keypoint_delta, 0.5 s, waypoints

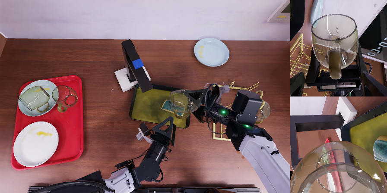R 165 550 196, -74 40 55, 33 92 -21, 93. L 95 555 108, 52 3 85, -25 -95 19, 65. Camera 707, 0 93 36, 100 0 0

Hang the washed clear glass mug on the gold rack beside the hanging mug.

R525462472524582487532490518 L406479514526519493460534509
